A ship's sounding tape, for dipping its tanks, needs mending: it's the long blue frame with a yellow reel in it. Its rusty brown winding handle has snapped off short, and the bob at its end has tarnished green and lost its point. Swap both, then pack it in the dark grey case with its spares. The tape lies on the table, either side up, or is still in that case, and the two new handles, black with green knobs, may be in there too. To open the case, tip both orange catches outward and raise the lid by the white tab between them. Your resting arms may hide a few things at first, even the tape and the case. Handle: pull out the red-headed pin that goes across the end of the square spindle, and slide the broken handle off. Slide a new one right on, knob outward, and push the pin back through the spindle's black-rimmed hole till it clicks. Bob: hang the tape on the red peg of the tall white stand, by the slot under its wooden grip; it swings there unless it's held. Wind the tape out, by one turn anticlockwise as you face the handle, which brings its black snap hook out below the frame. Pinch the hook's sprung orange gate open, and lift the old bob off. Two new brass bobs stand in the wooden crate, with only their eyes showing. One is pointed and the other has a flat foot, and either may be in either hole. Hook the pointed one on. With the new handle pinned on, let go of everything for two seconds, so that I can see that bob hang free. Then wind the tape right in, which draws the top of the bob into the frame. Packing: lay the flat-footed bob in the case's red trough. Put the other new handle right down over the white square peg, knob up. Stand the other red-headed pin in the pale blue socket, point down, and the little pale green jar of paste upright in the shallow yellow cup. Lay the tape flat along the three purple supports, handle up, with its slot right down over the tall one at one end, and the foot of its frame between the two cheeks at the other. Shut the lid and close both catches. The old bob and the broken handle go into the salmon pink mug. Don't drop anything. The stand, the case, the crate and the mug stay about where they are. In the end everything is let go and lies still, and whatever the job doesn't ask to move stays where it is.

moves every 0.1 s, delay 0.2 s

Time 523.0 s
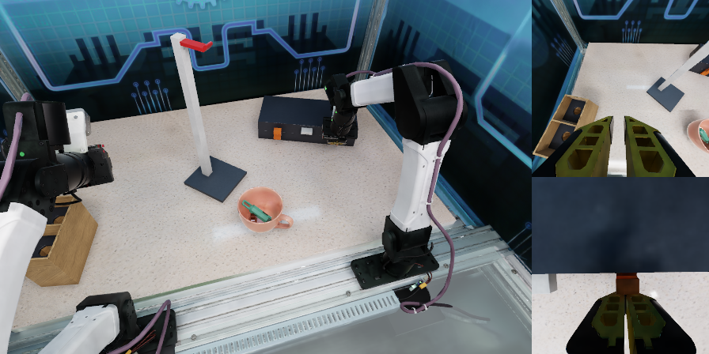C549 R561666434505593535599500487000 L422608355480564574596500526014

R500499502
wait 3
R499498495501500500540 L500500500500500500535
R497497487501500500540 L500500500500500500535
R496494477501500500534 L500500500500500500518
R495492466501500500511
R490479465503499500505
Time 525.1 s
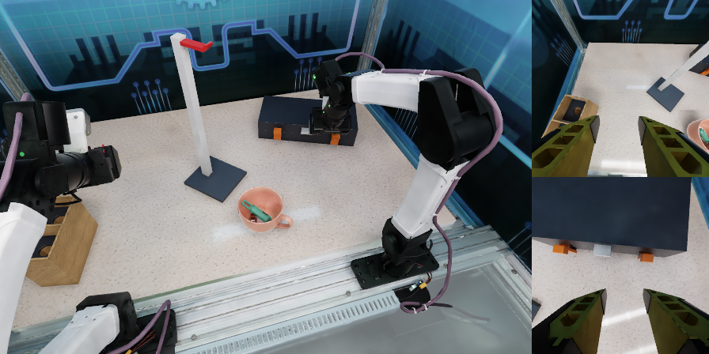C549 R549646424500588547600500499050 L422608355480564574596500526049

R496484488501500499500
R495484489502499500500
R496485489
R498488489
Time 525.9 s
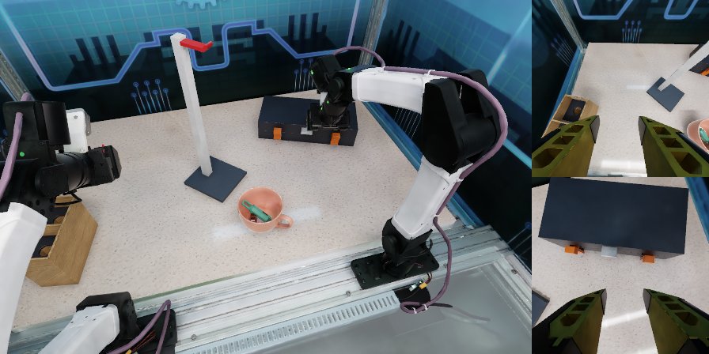C549 R546643423499587549600500501050 L422608355480564574596500526049

R501496494
R501501497
R501503498
R500503499
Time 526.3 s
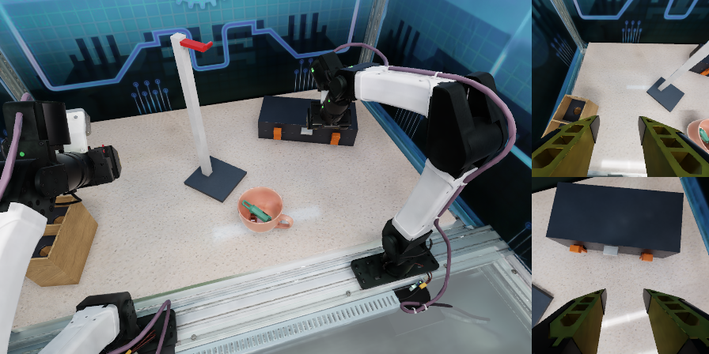C549 R546640421499586550600501501050 L422608355480564574596500526049

R500502500
R500502500
R500502500
R500502500
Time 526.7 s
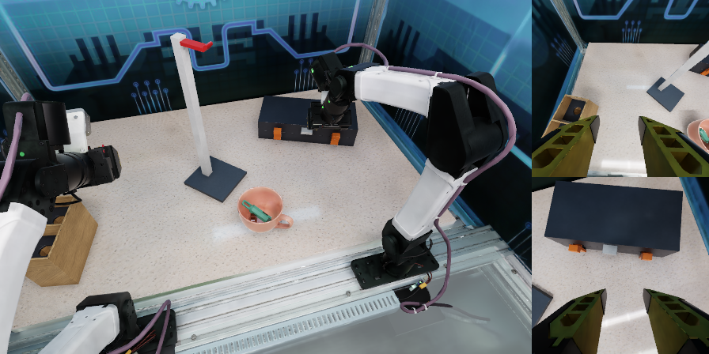C549 R546640421500587550600500500050 L422608355480564574596500526049

R500502500
R500502500
R500502500
R500502500
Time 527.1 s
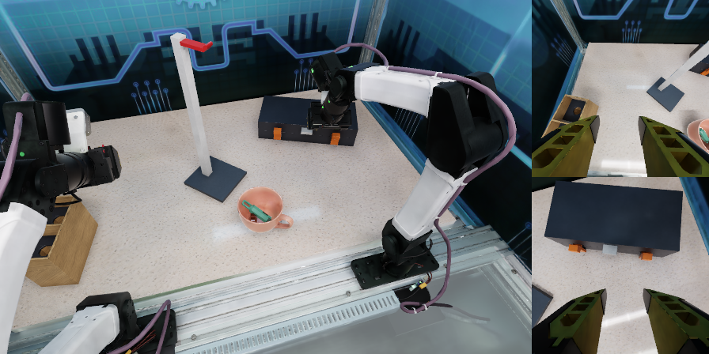C549 R546640421500587550600500500050 L422608355480564574596500526049

R500502500
R500502500
R500502500
R500502500
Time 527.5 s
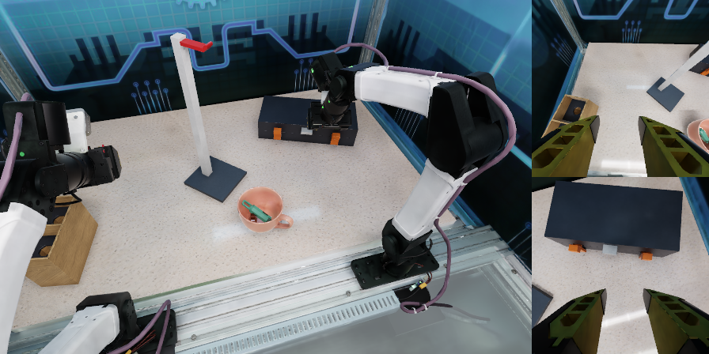C549 R546640421500587550600500500050 L422608355480564574596500526049

R500502500
R500502500
hold
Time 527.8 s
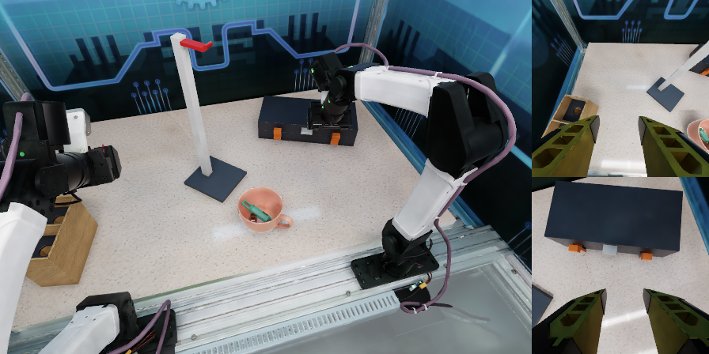C549 R546640421500587550600500500050 L422608355480564574596500526049

done
